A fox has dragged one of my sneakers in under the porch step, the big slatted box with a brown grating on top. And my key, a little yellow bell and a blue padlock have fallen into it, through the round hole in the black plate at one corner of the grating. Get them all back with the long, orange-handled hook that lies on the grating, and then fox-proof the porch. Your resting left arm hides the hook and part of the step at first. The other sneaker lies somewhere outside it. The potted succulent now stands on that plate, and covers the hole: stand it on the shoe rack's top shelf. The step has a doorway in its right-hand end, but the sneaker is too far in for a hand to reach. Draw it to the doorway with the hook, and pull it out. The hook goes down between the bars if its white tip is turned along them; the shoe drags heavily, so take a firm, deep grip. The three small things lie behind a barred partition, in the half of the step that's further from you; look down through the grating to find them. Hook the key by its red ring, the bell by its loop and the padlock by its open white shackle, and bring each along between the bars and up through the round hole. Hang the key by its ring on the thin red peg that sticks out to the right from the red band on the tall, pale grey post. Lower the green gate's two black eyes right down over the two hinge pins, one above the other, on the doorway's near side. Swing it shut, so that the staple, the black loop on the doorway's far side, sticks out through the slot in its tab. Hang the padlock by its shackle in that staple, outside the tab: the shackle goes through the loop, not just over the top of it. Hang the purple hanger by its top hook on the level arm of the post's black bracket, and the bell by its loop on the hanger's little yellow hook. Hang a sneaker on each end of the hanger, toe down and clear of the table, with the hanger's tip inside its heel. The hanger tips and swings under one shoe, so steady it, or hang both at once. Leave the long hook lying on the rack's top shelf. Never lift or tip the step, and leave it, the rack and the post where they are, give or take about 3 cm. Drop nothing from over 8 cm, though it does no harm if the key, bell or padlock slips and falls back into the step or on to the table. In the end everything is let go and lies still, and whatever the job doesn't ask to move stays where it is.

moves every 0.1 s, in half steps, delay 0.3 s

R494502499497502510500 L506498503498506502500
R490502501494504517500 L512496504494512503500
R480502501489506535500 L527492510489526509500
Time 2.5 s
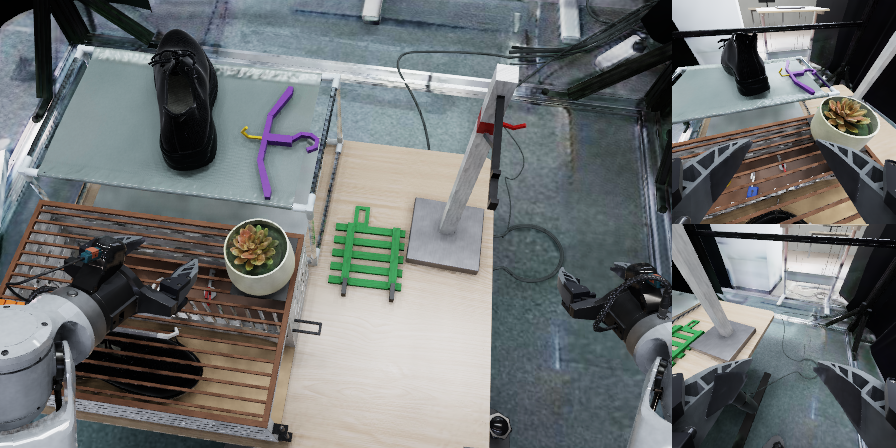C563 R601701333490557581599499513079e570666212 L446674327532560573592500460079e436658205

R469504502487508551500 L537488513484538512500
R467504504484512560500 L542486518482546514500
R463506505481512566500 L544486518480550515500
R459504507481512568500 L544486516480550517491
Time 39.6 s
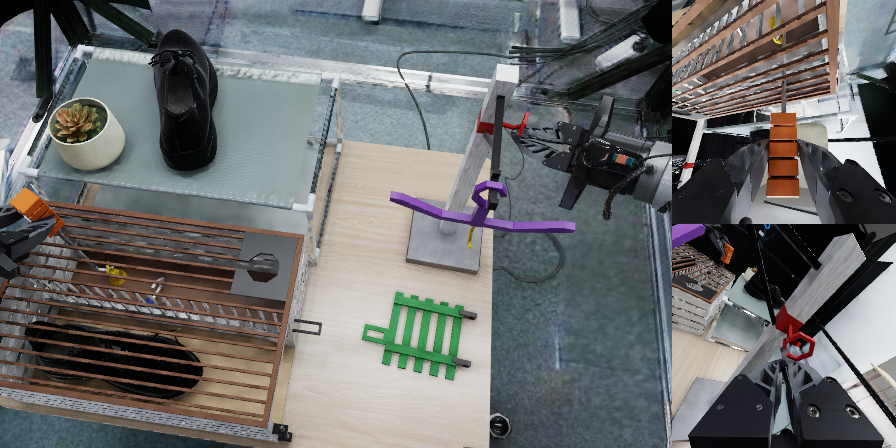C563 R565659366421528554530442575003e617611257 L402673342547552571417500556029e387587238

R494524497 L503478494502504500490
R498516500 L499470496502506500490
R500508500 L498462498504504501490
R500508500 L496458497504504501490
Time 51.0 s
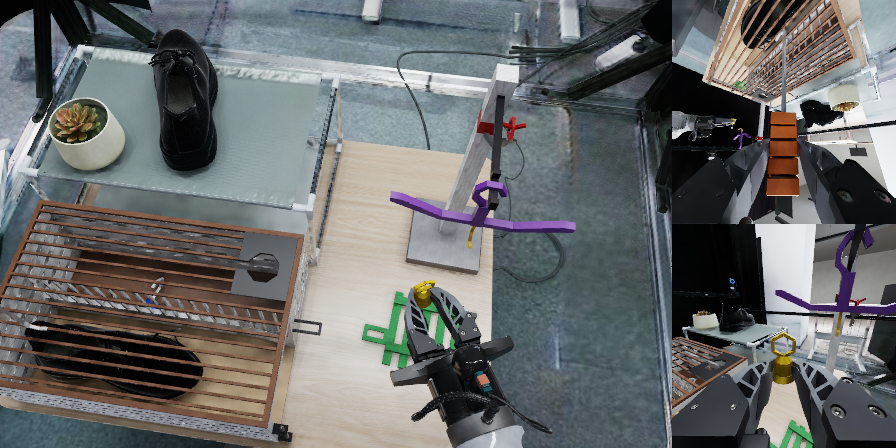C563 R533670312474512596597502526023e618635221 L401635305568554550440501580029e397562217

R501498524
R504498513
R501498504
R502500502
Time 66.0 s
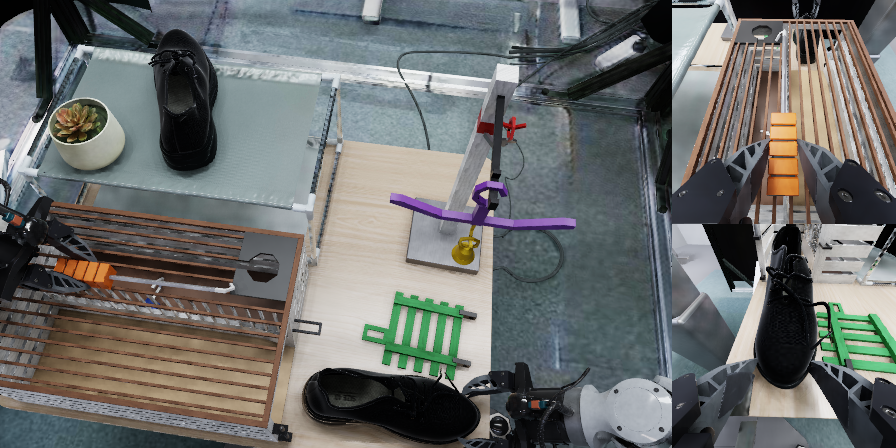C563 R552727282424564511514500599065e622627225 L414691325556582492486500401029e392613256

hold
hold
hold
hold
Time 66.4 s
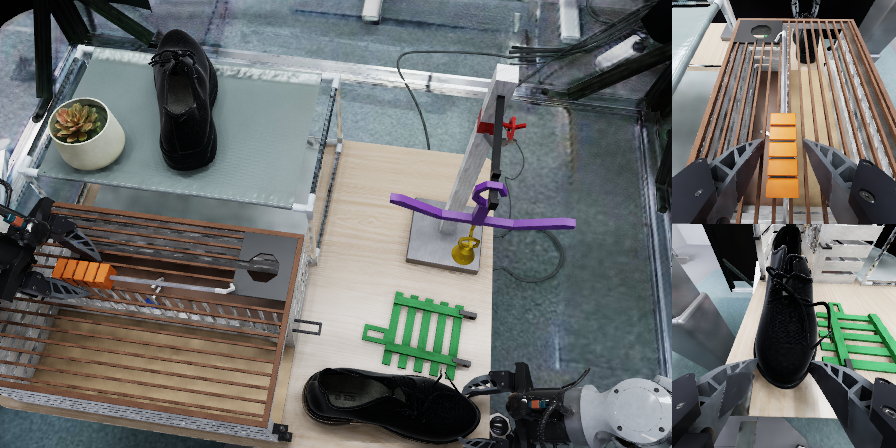C563 R552727282424564511514500599065e622627225 L414692324556582492486500401047e392613256

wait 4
R498500500500500500515 L502484500
R498498502500500500515 L502470498
R500486500500500500513 L502436502502498500500
R500474498 L503412506502494500500
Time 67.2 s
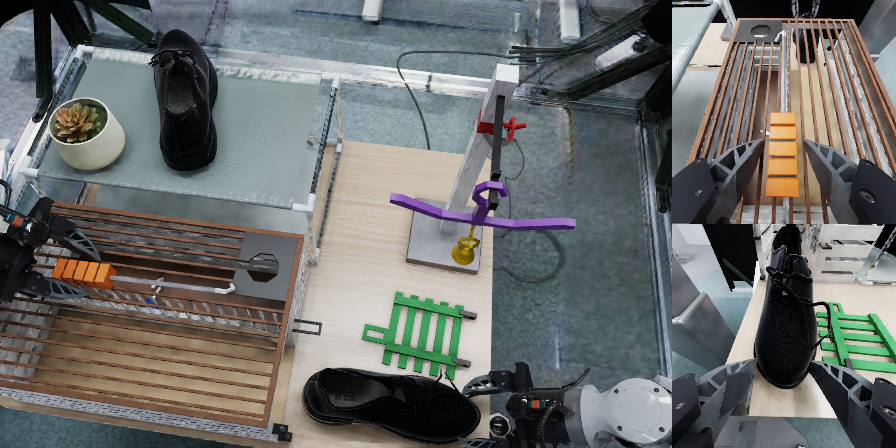C563 R552727282424564511514500599065e622627225 L414691324556582492486500401047e392613256

R504444497 L517424522511476493500
R509422495 L532450533518460486500
R500406498501498496500 L531482522514454486500
R488400498499498494500 L532498518512454485500
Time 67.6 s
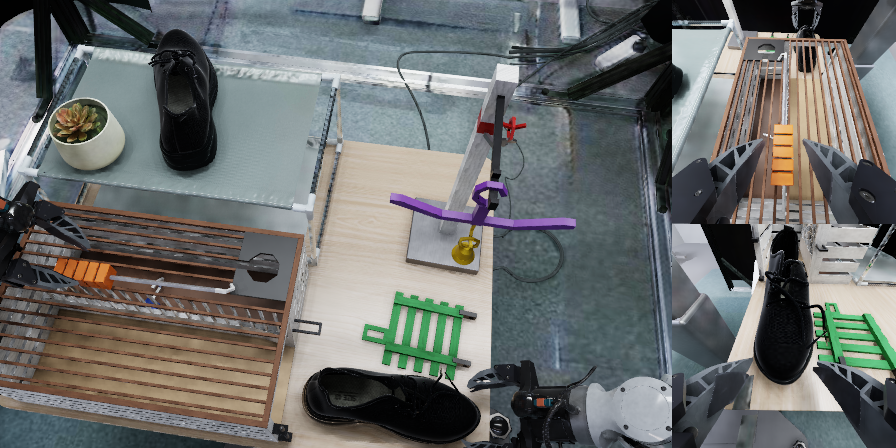C563 R553724282425565511515500599078e623624224 L416679326558581496491502400047e390606252

R441416502498496484500 L532504518512454485500
R406442506498496469500 L534502519512454485500
R372450507498492469500 L536502519512456483505
R368454509498492469500 L538502519514456484505
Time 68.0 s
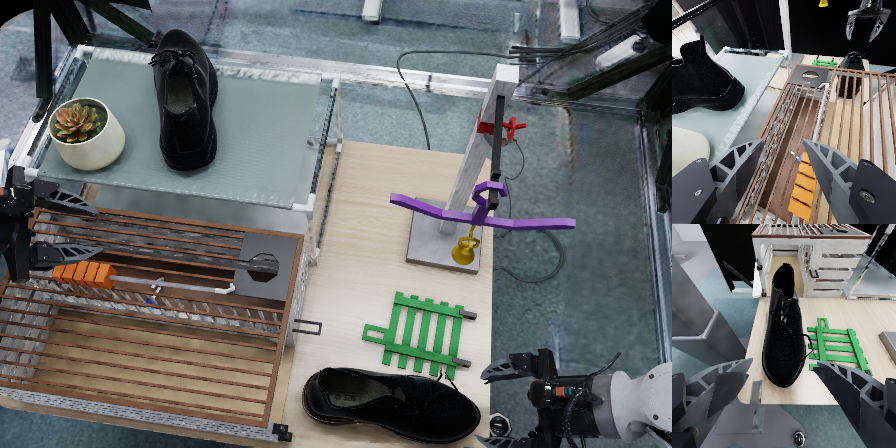C563 R554708283429570511516501599078e627615221 L423672335563572528526515405047e387592244

R365466510498492467500 L538500521514454484506
R364478508498492467500e413608624 L540498521514454484500
R374494503496492469500e415488698 L539496523515454482505
R387506501496492473500 L541494524515454482500
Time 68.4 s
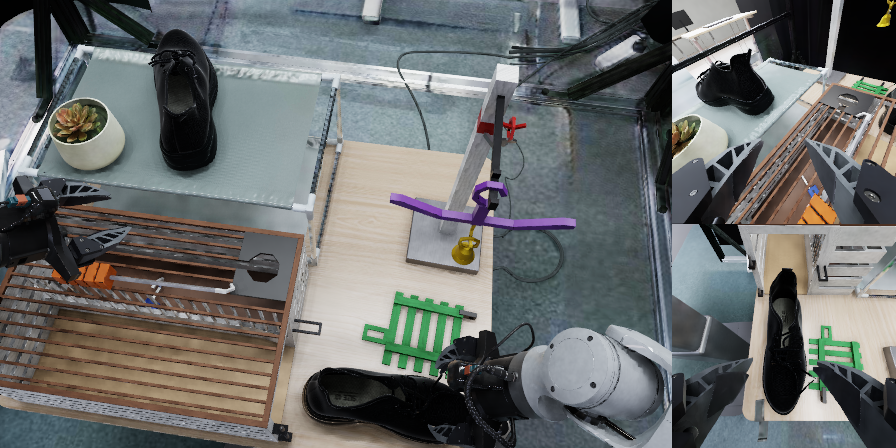C563 R535701285451587508516501599078e623622231 L429672341556560557558521421052e388584241

R444522511499494464500e401362711 L543496524517456482506
R470526514501494460500e396378672 L545494526517456482500
R498522516505496466500e420402614 L543496526515454480507
R510510515505496480500e456434559 L545494526517454480505
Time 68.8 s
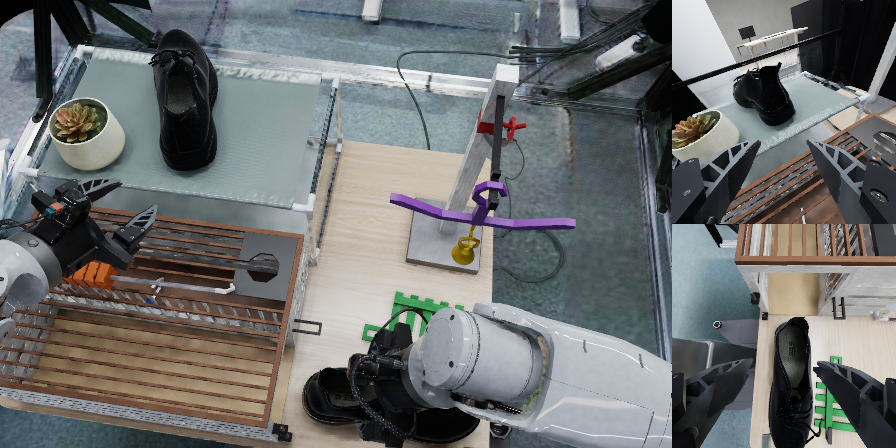C563 R511699285461592502514503599078e609627257 L435670348538546581584521449058e388587241

R507502505503496494500 L545494528517454482509
L545494528517456482507
R497502492e488472515 L539492527517460482509
R497500492e483462518 L533494527514462484506
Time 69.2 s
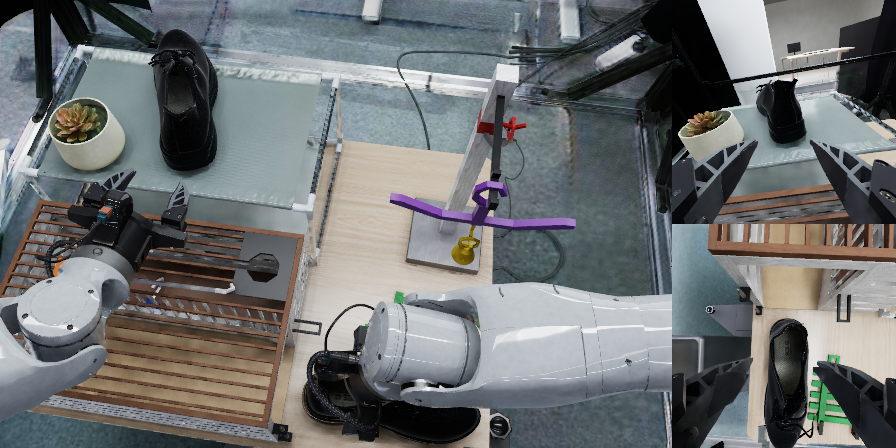C563 R509702287476597503513500599078e597612277 L441669354511531594598514484066e388602247

L521494521510472489505e543588524
R499500496 L516496514507482493500e535564511
R497500494e488474513 L499500506503488496500
R499500496e488474513
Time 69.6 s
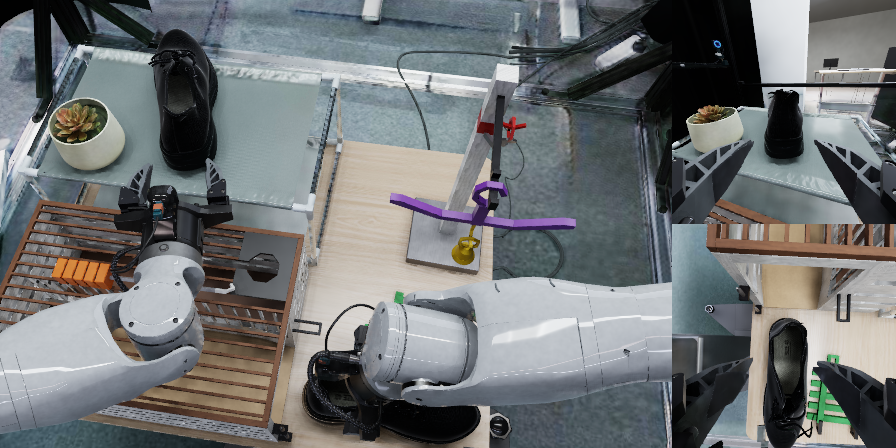C563 R510702287476597503512500599078e596607279 L449668359487521597599503513076e395623256

R504500503
hold
hold
hold
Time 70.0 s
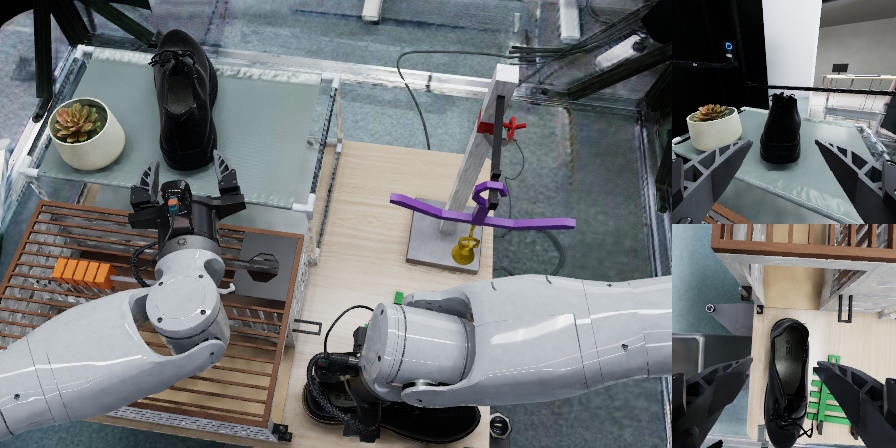C563 R509702287476597503512500599078e595605280 L450667360482519596598500519077e399630257

hold
hold
hold
hold
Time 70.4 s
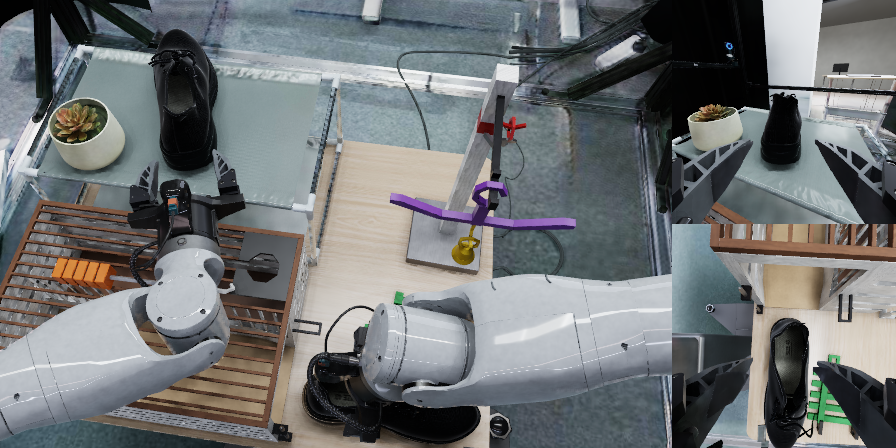C563 R509702287476597503512500599078e595605280 L450667361481519596598500519077e399630257

R499504510
R495506520
R491536521e467494518
R486562514e455510522
R491566505
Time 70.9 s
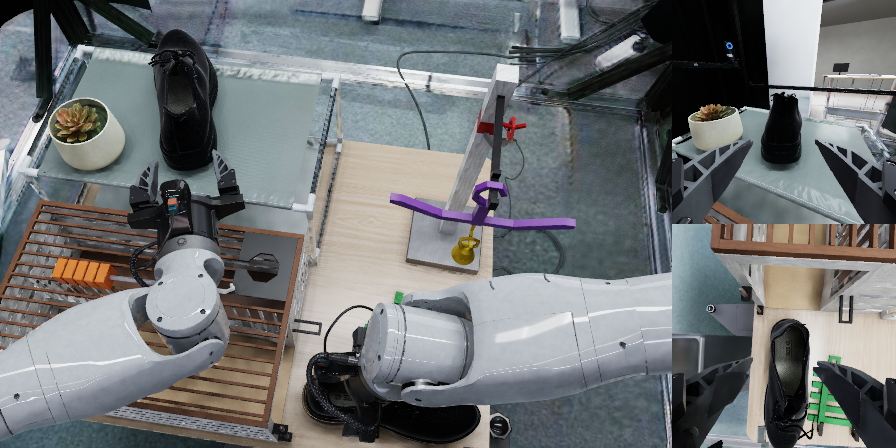C563 R509702287476597503511500599078e593604281 L450667360481519596598500519077e399630257

R492558503
R490554501
R490552501
R492542497e473516508
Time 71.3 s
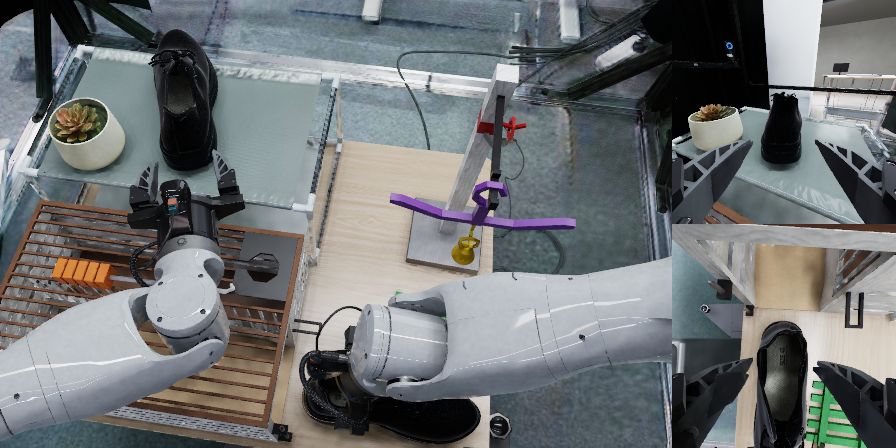C563 R506712290476597503511500599078e587606284 L450667360481519596598500519077e399630257

R494534497e477510507
R500518502500500498494
R502508502500502500494
R502502500498500500489
